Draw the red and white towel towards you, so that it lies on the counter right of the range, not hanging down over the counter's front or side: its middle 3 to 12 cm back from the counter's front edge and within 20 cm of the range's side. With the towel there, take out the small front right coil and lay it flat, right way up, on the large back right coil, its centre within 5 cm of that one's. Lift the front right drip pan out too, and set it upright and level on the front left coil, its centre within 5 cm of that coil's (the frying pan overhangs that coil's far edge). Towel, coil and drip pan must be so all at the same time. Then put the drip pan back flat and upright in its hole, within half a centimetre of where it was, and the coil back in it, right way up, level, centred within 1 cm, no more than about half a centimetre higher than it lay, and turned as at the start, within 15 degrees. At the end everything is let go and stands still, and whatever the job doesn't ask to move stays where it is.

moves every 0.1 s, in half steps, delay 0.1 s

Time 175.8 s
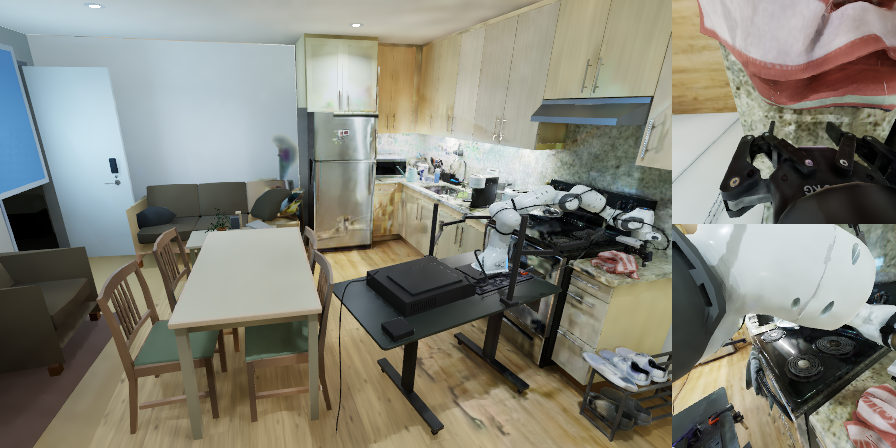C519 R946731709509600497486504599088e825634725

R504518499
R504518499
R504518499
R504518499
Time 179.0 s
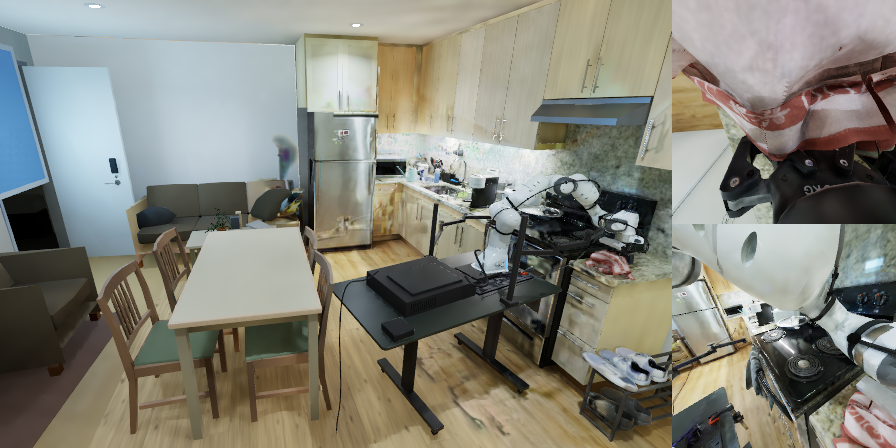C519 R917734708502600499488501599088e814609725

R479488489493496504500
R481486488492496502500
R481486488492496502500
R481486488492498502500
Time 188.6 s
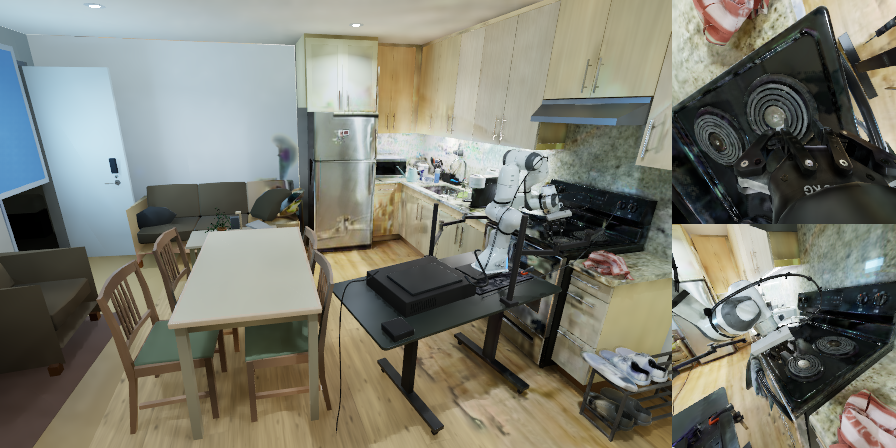C519 R864707774531595494407532518045e762576734

R501508506
R501504506
R503500505
R503500505
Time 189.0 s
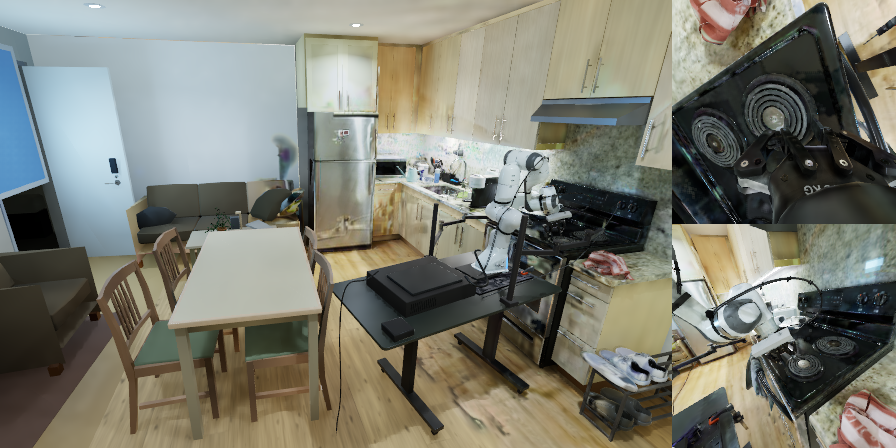C519 R864708774531595494407532518045e763576734

R501502506
R501502504
hold
hold
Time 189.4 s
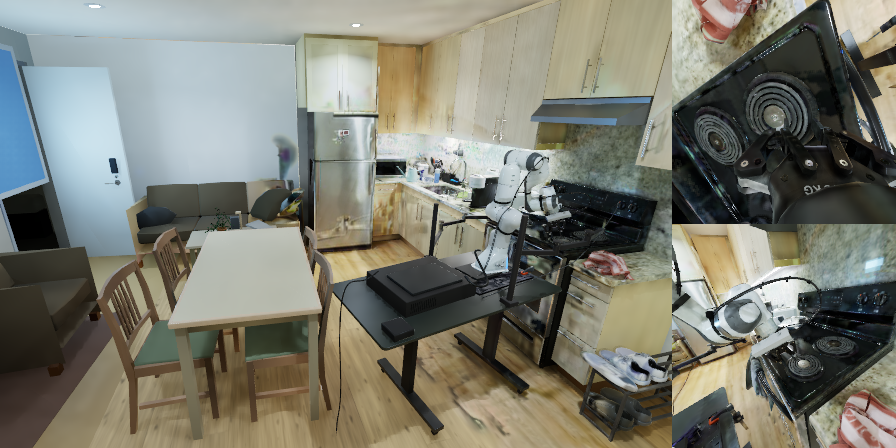C519 R864708775532594494407533519045e764576735

hold
hold
R500506502
R501510504
R501514506
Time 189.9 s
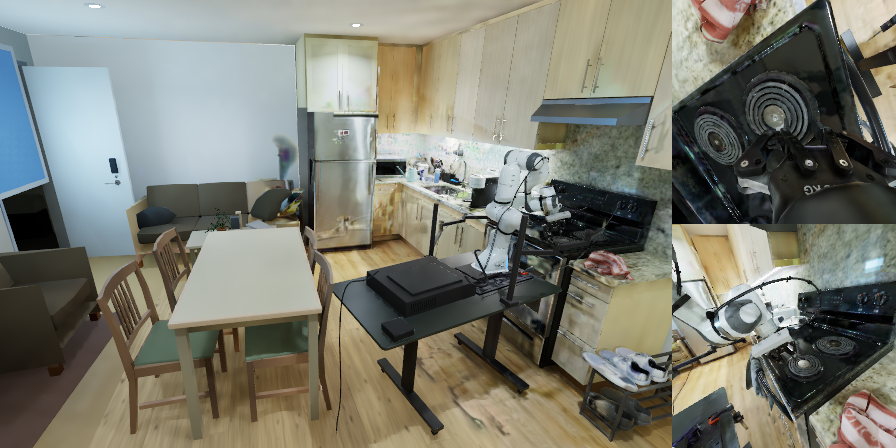C519 R864709775533594494408533519045e764576735

R501516506
R504518507
R503516505
R505518505
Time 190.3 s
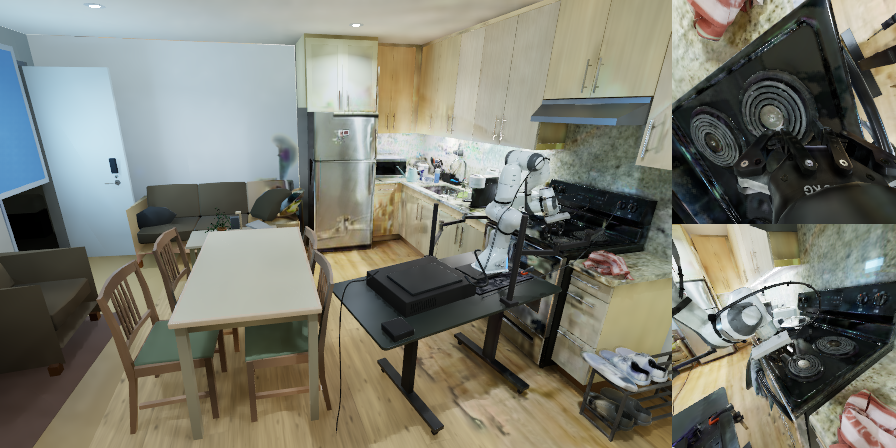C519 R863711775532594494407533519045e766577735

R507518504
R509516502
R511516501
R513516501
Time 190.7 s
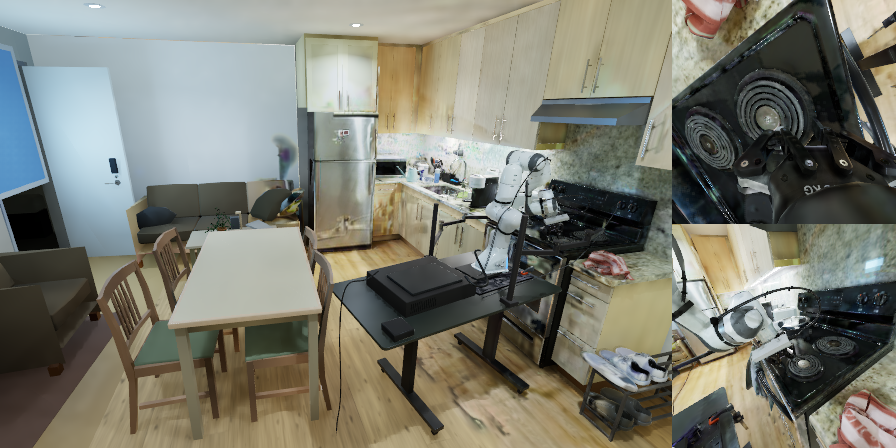C519 R863714776532594495407533519046e768577736

R511518501
R511524501
R500500500500500500500
R500500500
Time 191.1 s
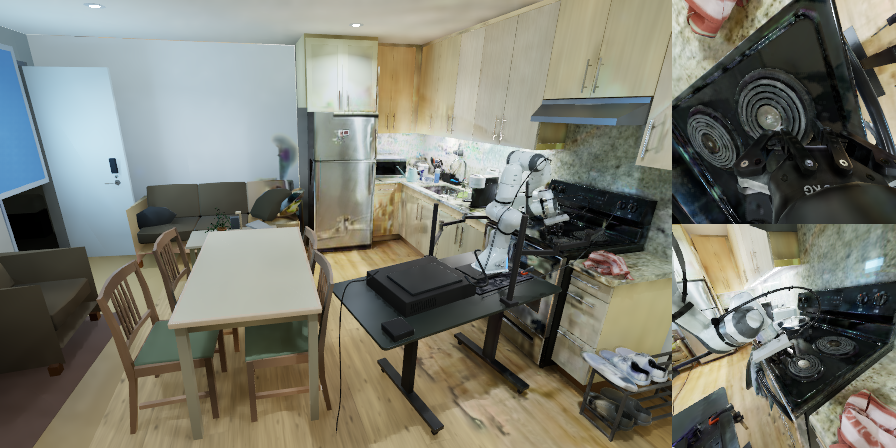C519 R864714776534594495408534519046e768577736

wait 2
R508498498
R516498496
R525502494
R535508493
R545506491
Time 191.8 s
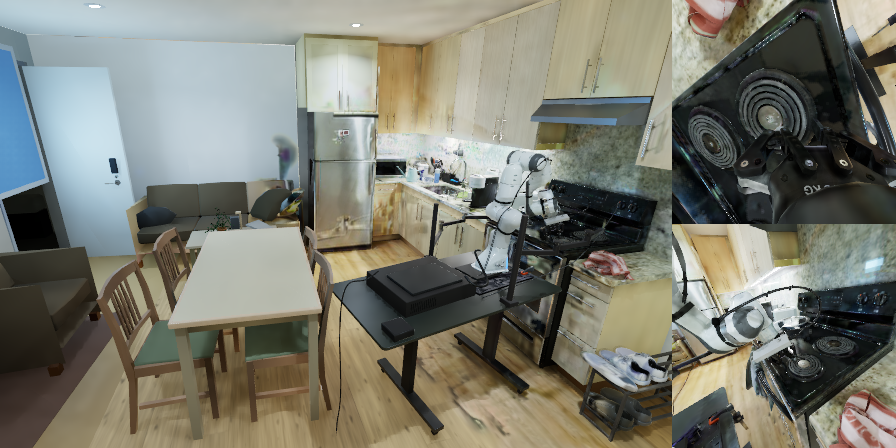C519 R865714775534594495408534519046e769578736

R547504492
R544504493
R549502492
R555500490
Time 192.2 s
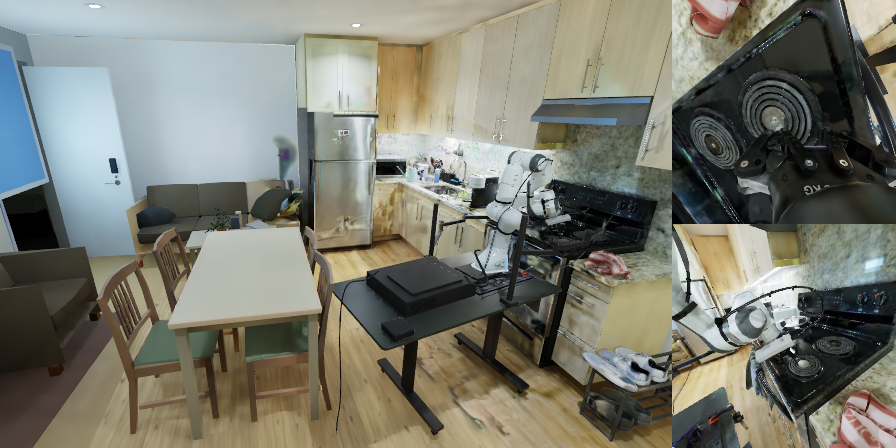C519 R866714775534594495408534520046e770578736

R561498489
R567496487
R571494486
R573494486
